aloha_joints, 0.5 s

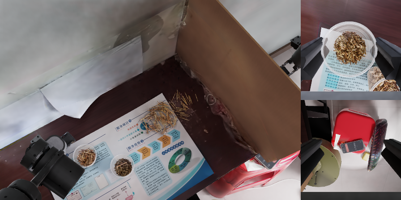R joints -50 60 86 -105 43 140 17, 398 -419 129, 0 1 -100, 0 -100 -1, 78. L joints -21 83 52 -84 -106 44 -80, 554 258 50, 25 6 -97, 25 -97 0, 60. Camera 266 117 972, 29 -18 -94, -51 -86 0
[-0.366, 1.444, 0.904, -1.459, -1.845, 0.775, -1.404, 0.78, -0.865, 1.039, 1.508, -1.827, 0.744, 2.443, 0.301, 1.00]

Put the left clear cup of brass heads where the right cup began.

[-0.366, 1.444, 0.904, -1.459, -1.845, 0.775, -1.404, 0.94, -0.865, 1.039, 1.508, -1.827, 0.744, 2.443, 0.301, 1.00]
